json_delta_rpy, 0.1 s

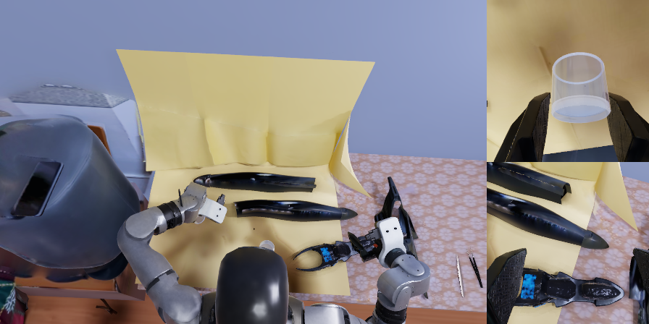R 231 -276 182, 73 33 -60, 39 -92 -2, 82. L 284 178 44, 3 13 -99, -97 26 1, 41. Camera -23 21 1053, 44 2 -90, 7 -100 1

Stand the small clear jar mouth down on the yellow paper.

{"left": {"position": {"x": 0.9, "y": -1.4, "z": -1.4}, "rotation": {"roll": 3.4, "pitch": -0.8, "yaw": -2.4}, "grip": 0.34}}
